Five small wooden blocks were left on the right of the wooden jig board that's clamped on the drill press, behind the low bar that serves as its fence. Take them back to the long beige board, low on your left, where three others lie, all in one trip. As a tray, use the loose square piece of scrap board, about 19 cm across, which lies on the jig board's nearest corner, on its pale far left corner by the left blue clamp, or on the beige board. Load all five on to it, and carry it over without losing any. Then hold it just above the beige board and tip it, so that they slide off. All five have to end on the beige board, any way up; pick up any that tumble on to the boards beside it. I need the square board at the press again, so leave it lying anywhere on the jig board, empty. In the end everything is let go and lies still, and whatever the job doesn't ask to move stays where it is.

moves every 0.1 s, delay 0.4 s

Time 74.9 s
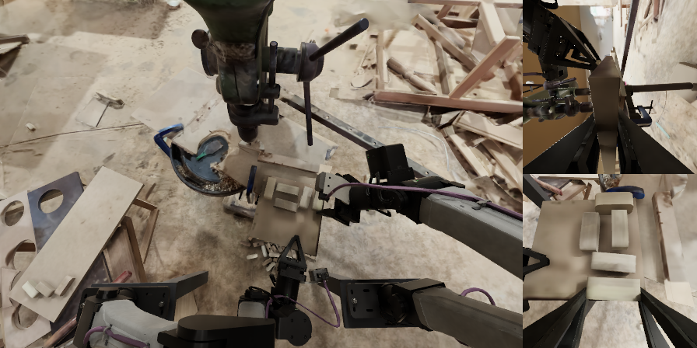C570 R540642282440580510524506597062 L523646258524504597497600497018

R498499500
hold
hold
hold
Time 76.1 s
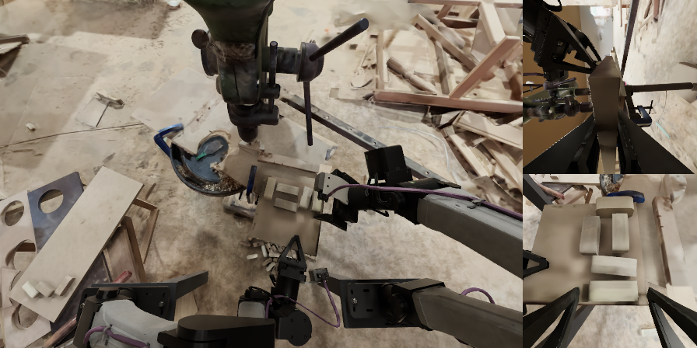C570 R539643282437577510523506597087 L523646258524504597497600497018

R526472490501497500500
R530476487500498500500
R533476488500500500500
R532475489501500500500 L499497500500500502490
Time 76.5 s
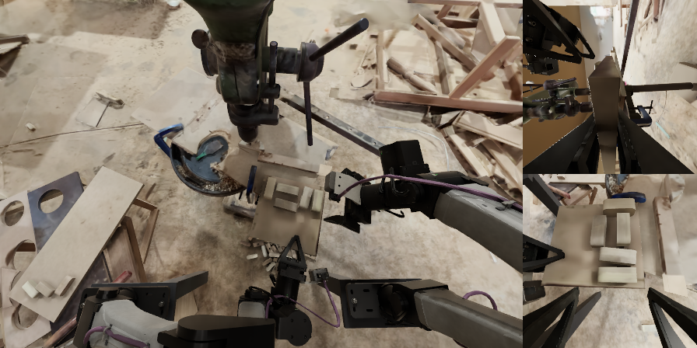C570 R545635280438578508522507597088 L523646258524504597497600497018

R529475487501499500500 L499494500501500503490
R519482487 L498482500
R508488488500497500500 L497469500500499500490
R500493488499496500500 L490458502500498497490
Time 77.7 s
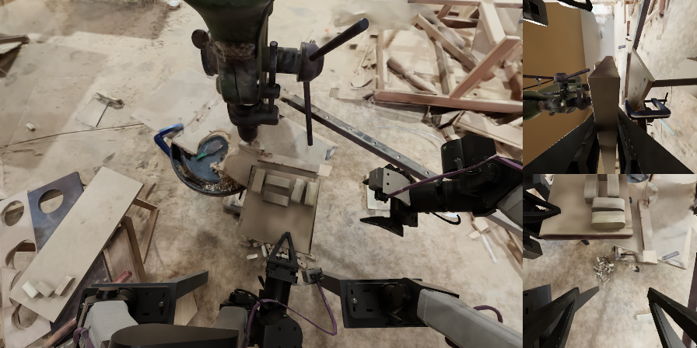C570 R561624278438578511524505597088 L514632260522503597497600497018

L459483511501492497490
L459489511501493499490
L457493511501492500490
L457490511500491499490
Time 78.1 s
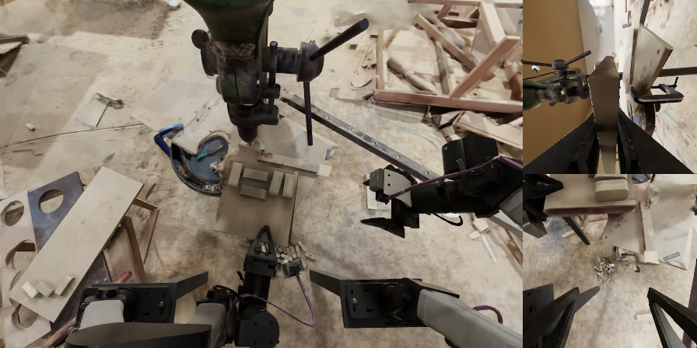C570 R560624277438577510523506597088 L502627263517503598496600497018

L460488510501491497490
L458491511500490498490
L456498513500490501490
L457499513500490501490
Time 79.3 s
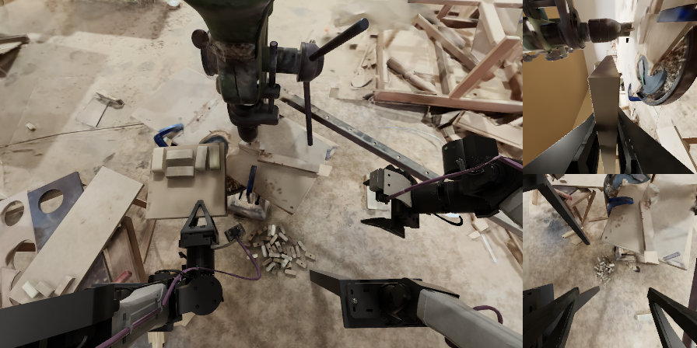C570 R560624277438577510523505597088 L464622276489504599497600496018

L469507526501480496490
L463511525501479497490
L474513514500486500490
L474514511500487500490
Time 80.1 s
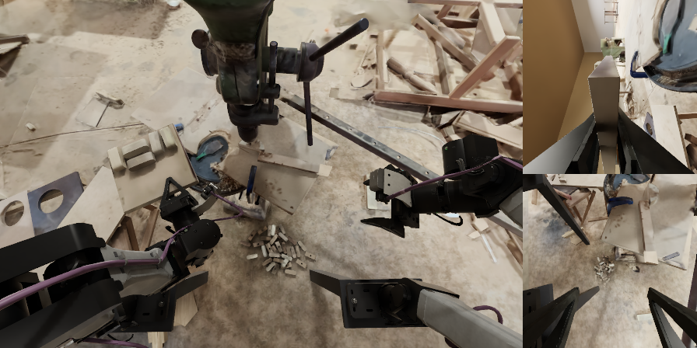C570 R560624277438578511523505597088 L444625290453505588503600495018

L471515509501487498490
L467516508501486499490
L466517508501486499490
L467519507500486499490
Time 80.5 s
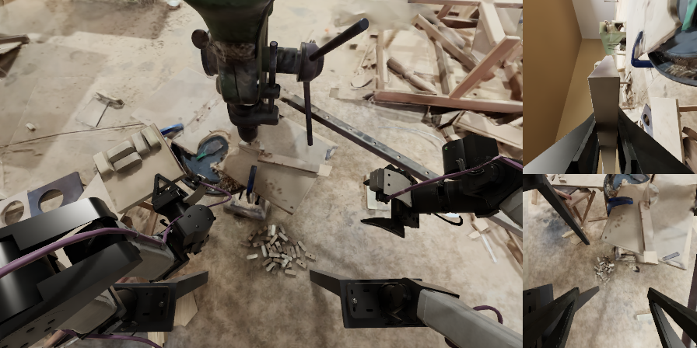C570 R560624277438578511523505597088 L435628293441506580505600496018

L465518506500485500490
L464518505500485500490
L465520503499486501490
L464520500499485501490
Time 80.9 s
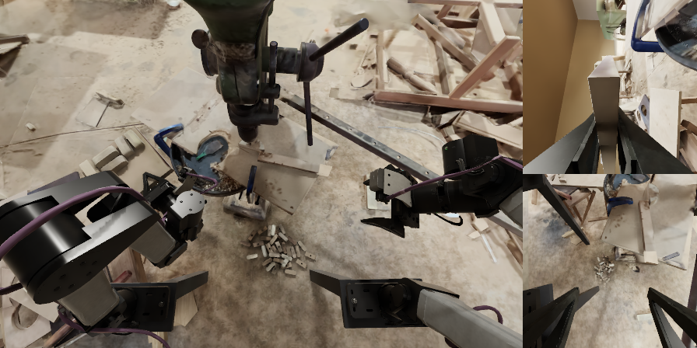C570 R560624277438578511523505597088 L423634296429506570506600497018

L464520499501484501490
L472517498501487501490
L473524494501488500490
L475529491502489500490
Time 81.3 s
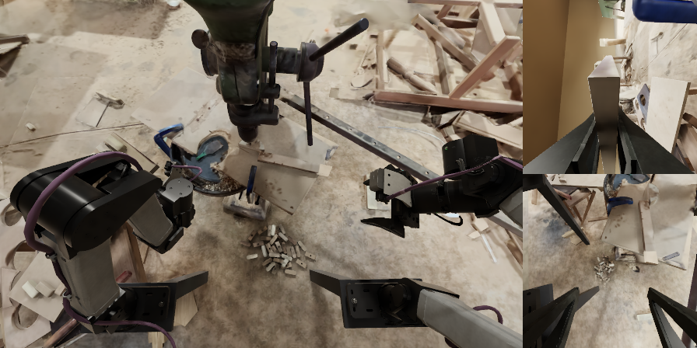C570 R560624277438578511523505597088 L411639298418507557506600497018

L481526492503491500490
L484531488502493499490
L489532485503495499490
L490535484503495498490
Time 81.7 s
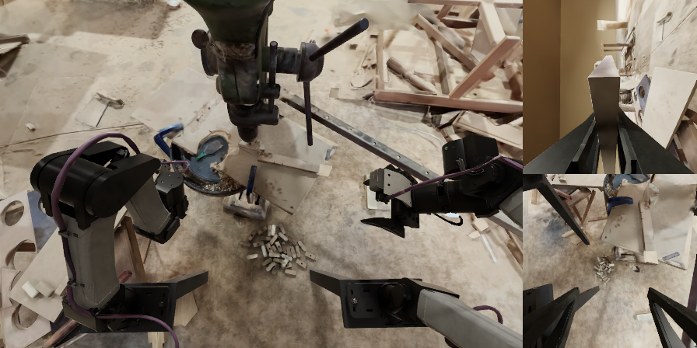C570 R560624277438578511523505597088 L402646298411507546507600499018

L490541480501496498490
L491541477500497498490
L493541475
L493542472497499498490
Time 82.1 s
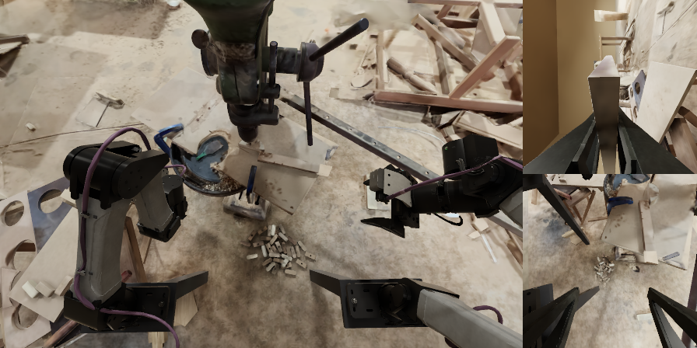C570 R560624277438578511523505597088 L398657295409508541508600500018

L493541471496499498490
L493538472496499499490
L493538471495498500490
L492535471494497500490
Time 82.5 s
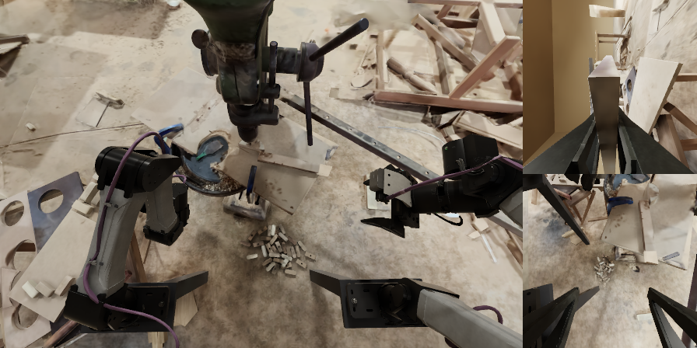C570 R560624277438578511523505597088 L396670291409511540512599500018

L492530473495497501490
L493525476495497501490
L492522476494497502490
L492518479494497503490
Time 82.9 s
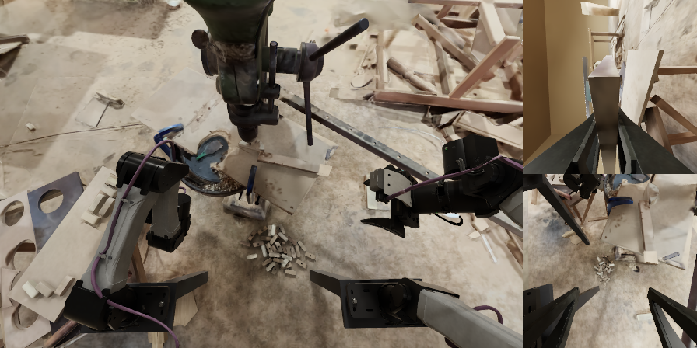C570 R560624277438578511523505597088 L395680285409514539515599498018

L492515481494497503490
L493513482494497504490
L493511482494496504490
L492509482494496504490
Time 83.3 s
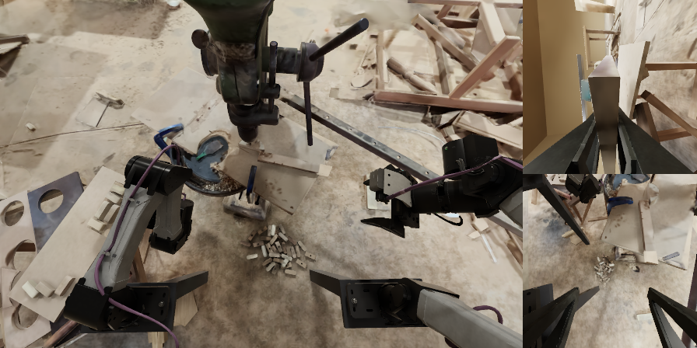C570 R560624277438578511523505597088 L394688282409518538518598498018

L491509482494496504490
L491509482494496504490
L491508483494496505490
L493505483494497505490
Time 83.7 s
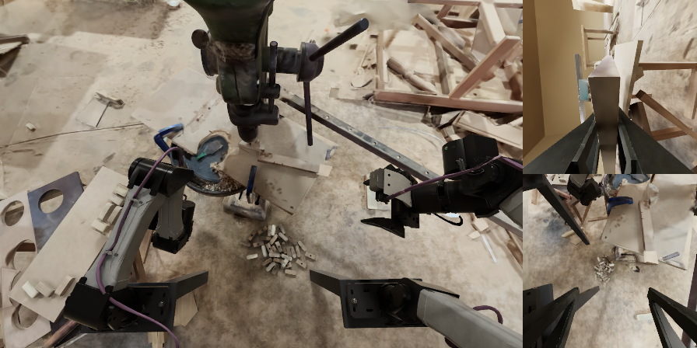C570 R560624277438578511523505597088 L394691282410519538520598498018

L493503483494497505490
L493501482493497505490
L493501483493497505490
L493501483494497505490
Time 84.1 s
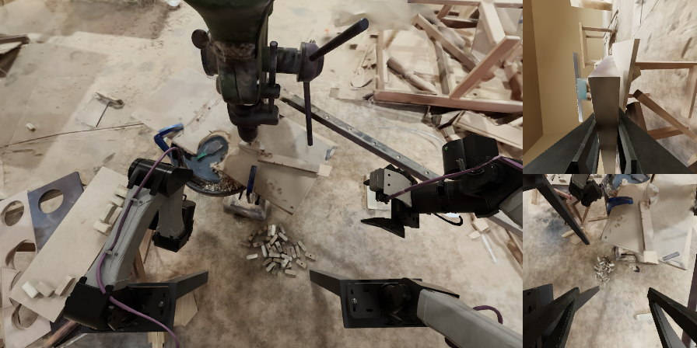C570 R560624277438578511523505597088 L393694282409520537521598498018

L494500485495497505490
L495498488496498505490
L496496492498498504490
L497495496500499504490
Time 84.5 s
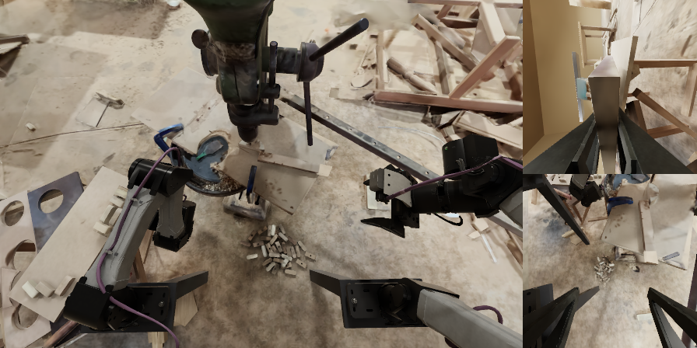C570 R560624277438578511523505597088 L393695281409521536521598496018

L498495497500499503490
L499496498
L500496500
L501498501
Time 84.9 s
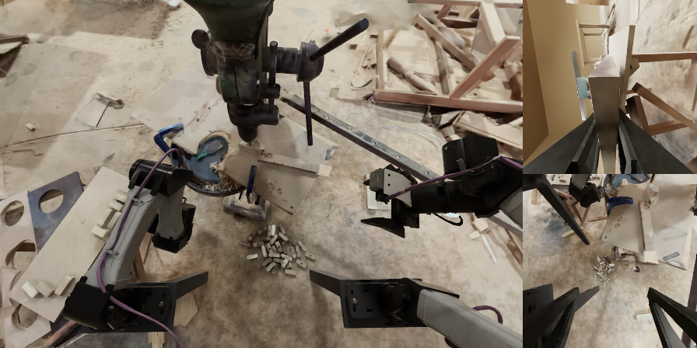C570 R560624277438578511523505597088 L392695278408520534519598493018

L501499502
L501499503
L501499503
L501499503
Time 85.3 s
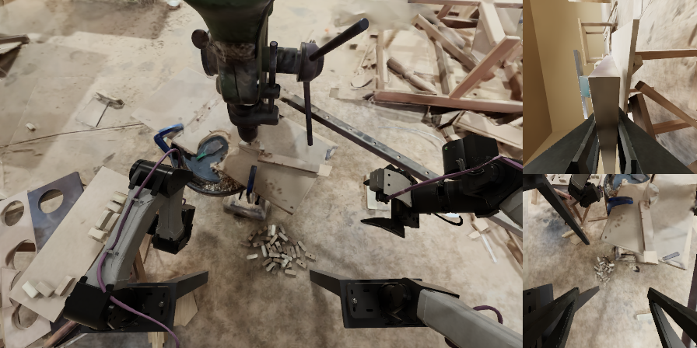C570 R560624277438578511523505597088 L391694277407518533517598493018

L501499503
L501500502
L501500502
L501500502
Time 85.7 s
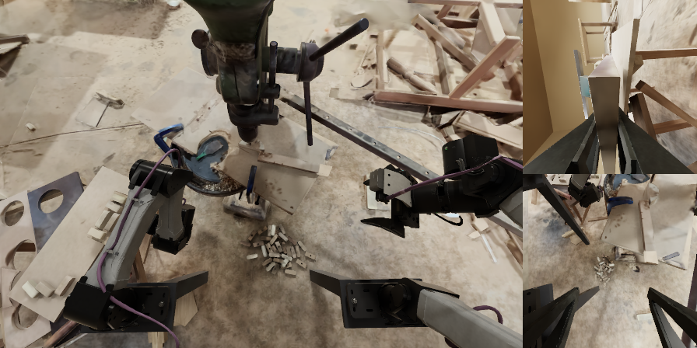C570 R560624277438578511523505597088 L391694277407518533516598492018

L501500502
L502505505499501495490
L503510507498502490490
L501508508496503486490
L499507506495503483490
L498502504494503483490
L499500506494503483490
L500498509494504482490
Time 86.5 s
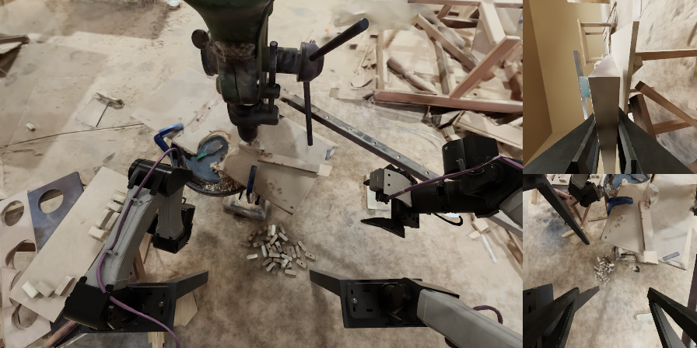C570 R560624277438578511523505597088 L392694278408520533519598492018

L499497510494504482490
L499497507493504482490
L499497506492505482490
L499498505491505481490
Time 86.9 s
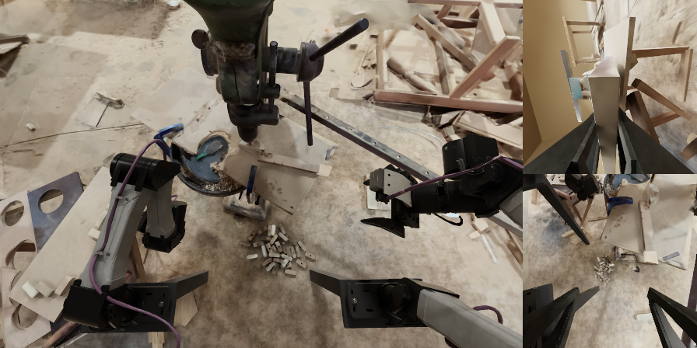C570 R560624277438578511523505597088 L389692277411533531530594486018

L499499505491505481490
L500500505491505480490
L501501504491505480490
L503502503491505480490
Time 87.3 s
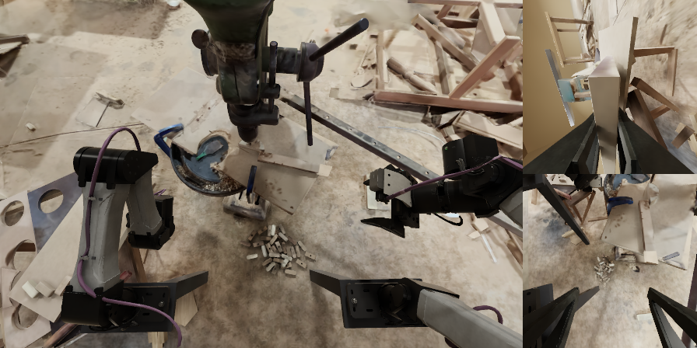C570 R560624277438578511523505597088 L387687278416546528543589482018

L503502503492505479490
L505503503492505479490
L506504502492504478490
L510505501493504478490
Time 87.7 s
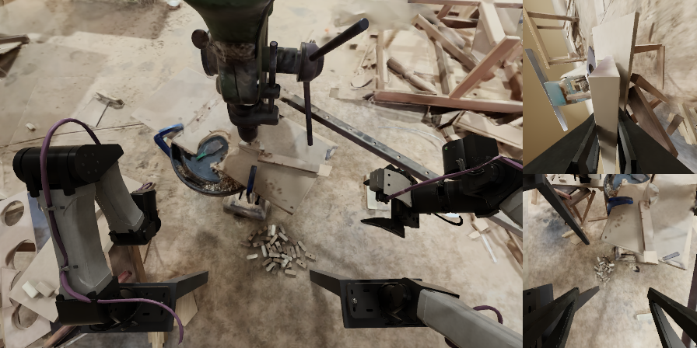C570 R560624277438578511523505597088 L382682278423560523555580477018

L513505499493503477490
L515502501496502480490
L515498504499501482490
L521497505501502485490
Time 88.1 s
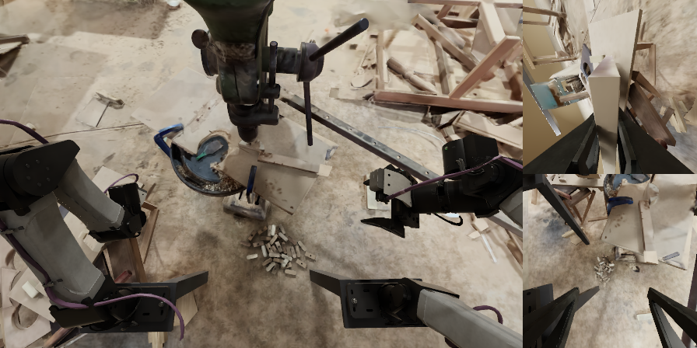C570 R560624277438578511523505597088 L380678278429568519563573474018

L527496505503502488490
L531497504503503489490
L534497502502503490490
L525500502502502491490
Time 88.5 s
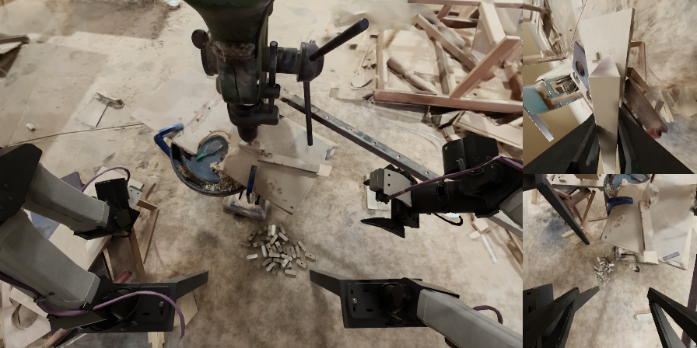C570 R560624277438578511523505597088 L380675277437576516571565472018

L517503503502500491490
L511506502501500492490
L510507502500500492490
L510506504501501493490
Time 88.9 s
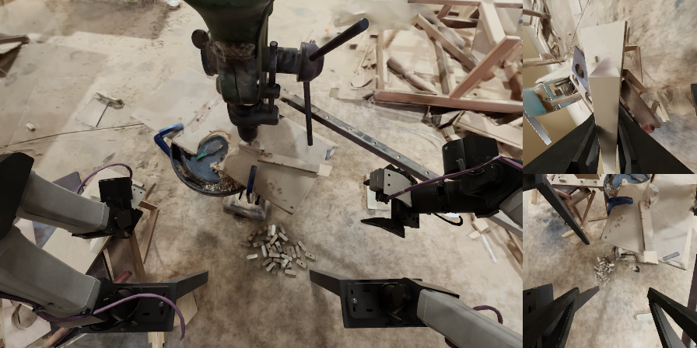C570 R560624277438578511523505597088 L386671277439577519572563471018

L510506505502501493490
L509505507502501493490
L508504507502501494490
L506503506501501495490
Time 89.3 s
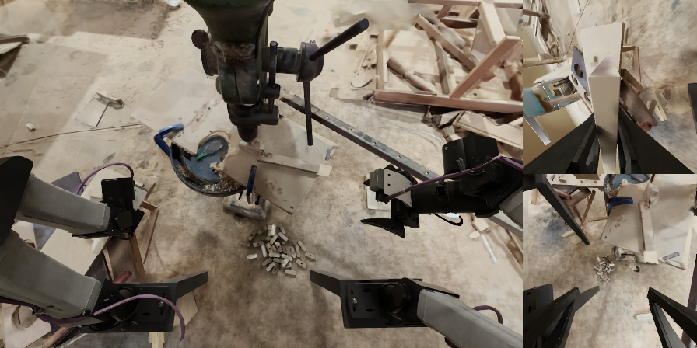C570 R560624277438578511523505597088 L387671276440578518573563472018

L504501506501501497490
L502501503
L501500502
hold
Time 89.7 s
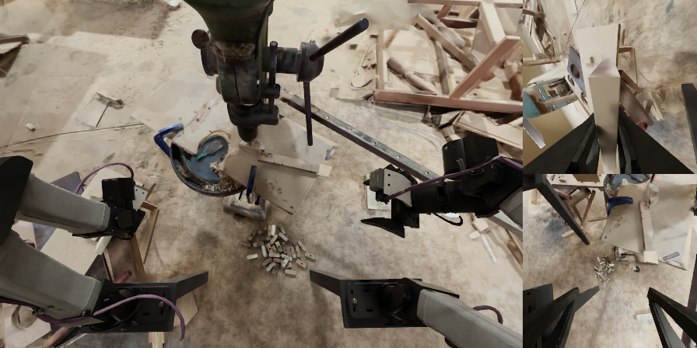C570 R560624277438578511523505597088 L389672276443580518575560472018

hold
hold
hold
L502495495496502500490
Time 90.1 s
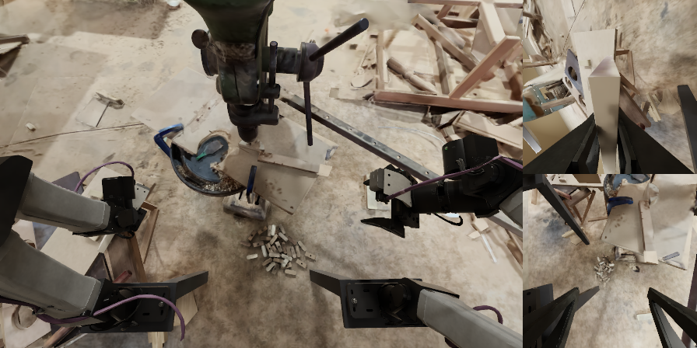C570 R560624277438578511523505597088 L390672277445581519577558472018

L504492489491503498490
L505474504496508498490
L506461518502512498490
L504455525508517498490
L503456524511519498490
L500465516510520499490
L498472508509520500490
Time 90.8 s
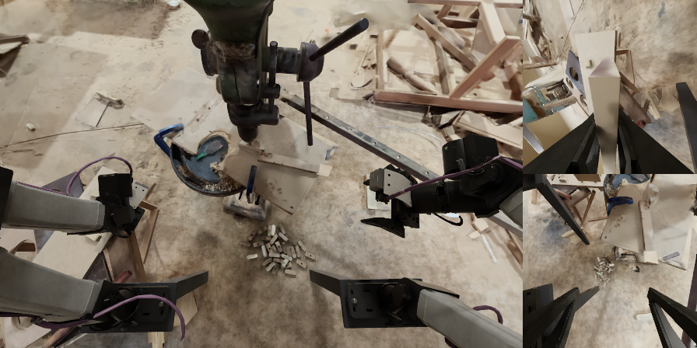C570 R560624277438578511523505597088 L391666279447582520576557470018

L497478505510521501490
L497477510513522502490
L496475515516523503490
L496472519519525505490
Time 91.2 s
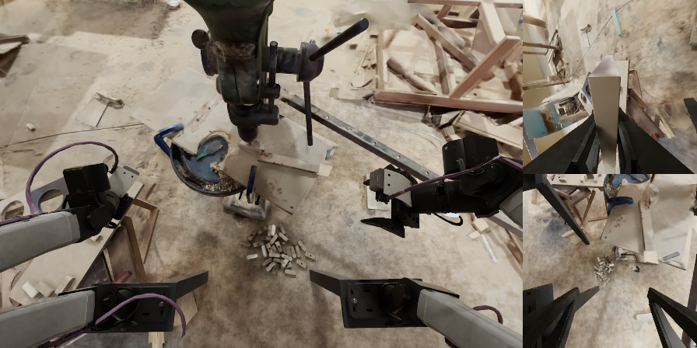C570 R560624277438578511523505597088 L391650287452577542572562469018

L496470518521526507490
L496468517523527508490
L495466514525528509490
L494464512527529510490
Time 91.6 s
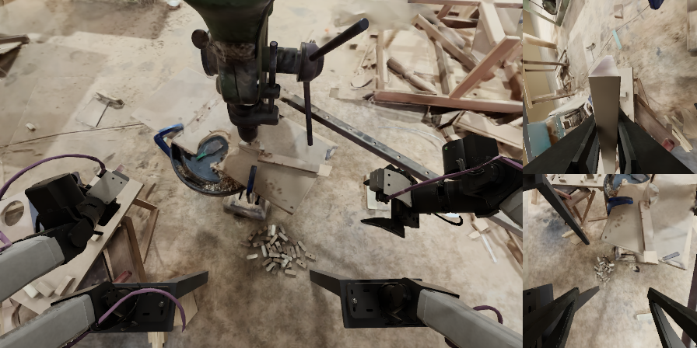C570 R560624277438578511523505597088 L388644287460572556567565464018

L493463507528529512490
L495464503528529513490
L497466499527528513490
L498465497527528514490
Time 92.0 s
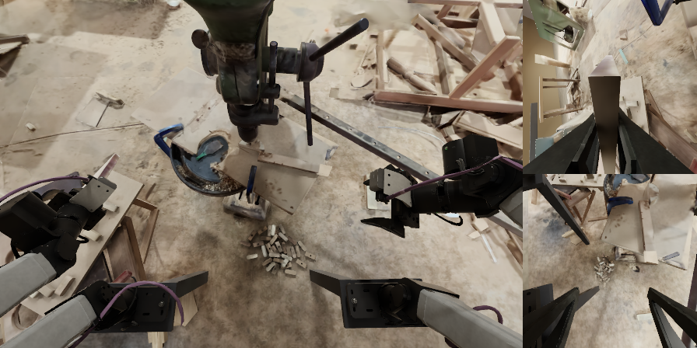C570 R560624277438578511523505597088 L383639287469561573560572466018

L499466496526528514490
L499467495525527515490
L497468498524527516490
L495470500523527517490
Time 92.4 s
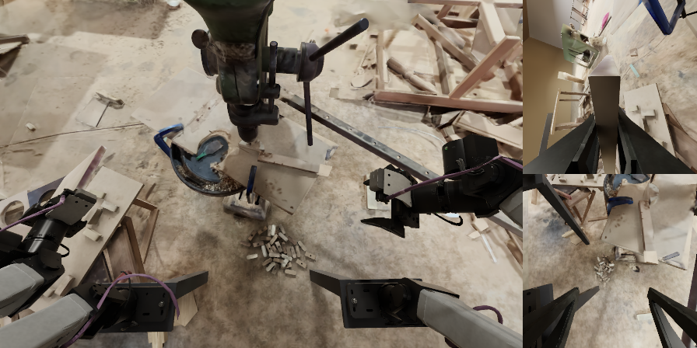C570 R560624277438578511523505597088 L376634283480540589552582475018

L495476506520527516490
L495481510517527515490
L498486518515527515490
L499491524513527513490
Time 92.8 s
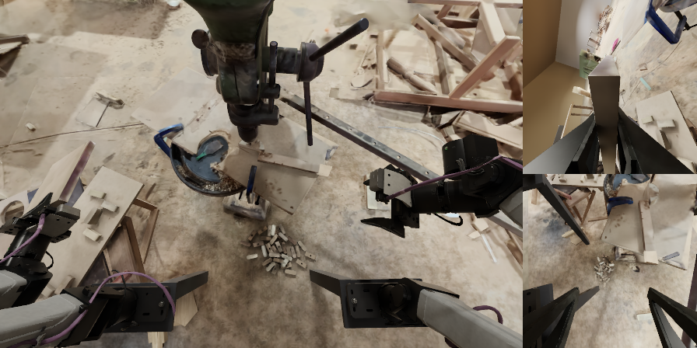C570 R560624277438578511523505597088 L372630281491524597545588483018

L504497532510527512490
L509499538509527510490
L511500528506521507490
L513505527505518504490
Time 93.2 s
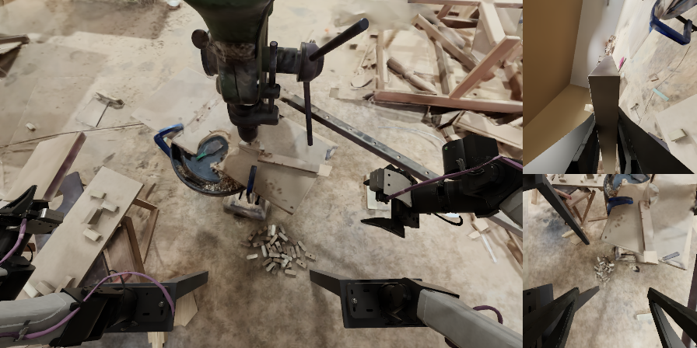C570 R560624277438578511523505597088 L365625286512508599529595489018

L515506529504517503490
L514508536504518504490
L518507539504518504490
L519506537503517504490
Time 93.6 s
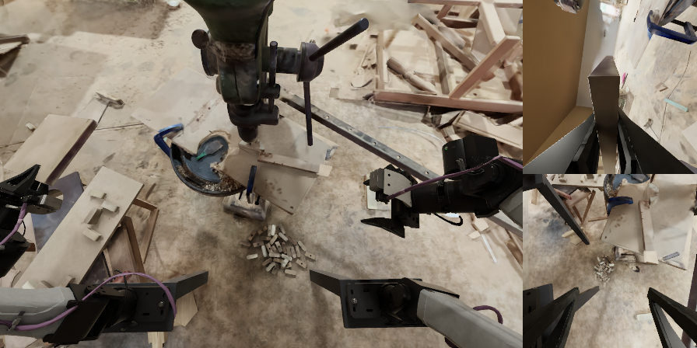C570 R560624277438578511523505597088 L365624298530504595519598490018

L521508535502516502490
L517510524501512501490
L519512523501511501490
L521514524501511500490
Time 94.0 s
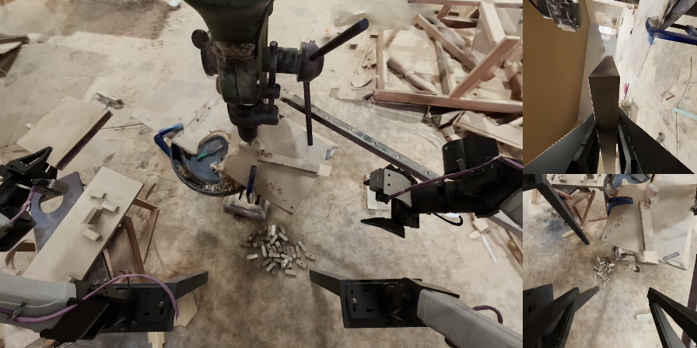C570 R560624277438578511523505597088 L369624311545502589512599492018

L524513531502513501490
L521511524501511501490
L522511523502510502490
L523511523502509502490
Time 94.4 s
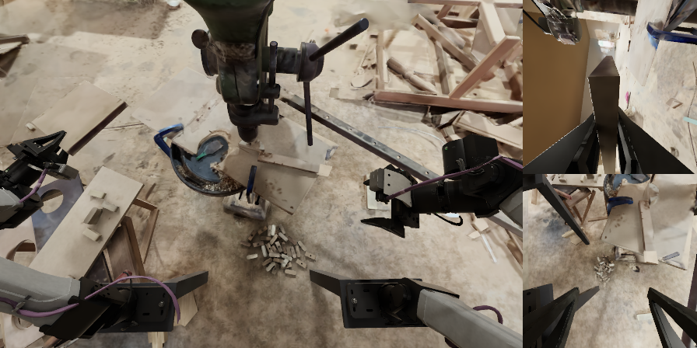C570 R560624277438578511523505597088 L374624321555501583507600494018

L526514528503510503490
L522515521502508501490
L524518520502509501490
L524521520502508501490
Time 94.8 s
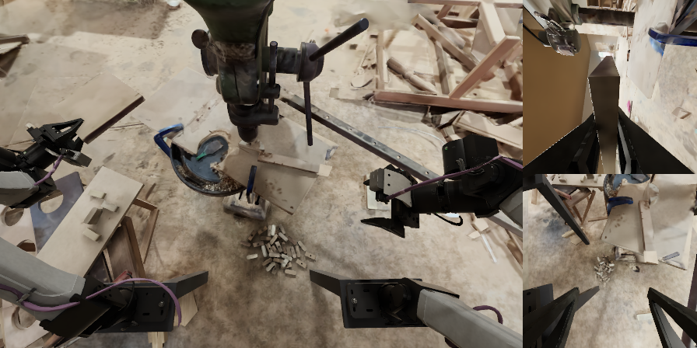C570 R560624277438578511523505597088 L381624331565501576504600495018

L526521523503509502490
L520518515502507502490
L517522511502505501490
L510526506501503501490
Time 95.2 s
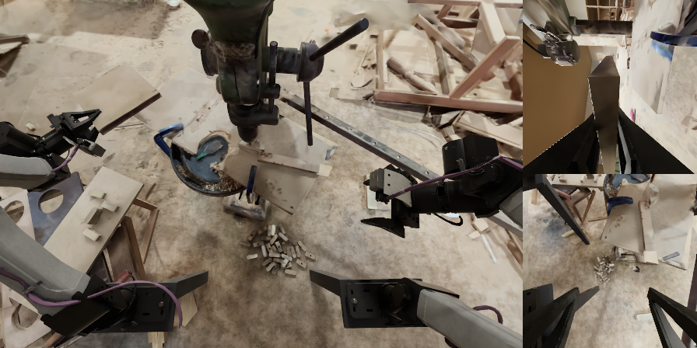C570 R560624277438578511523505597088 L390626339572500569502600498018

L507531506
L507530504500502500490
L506522503
L505519501
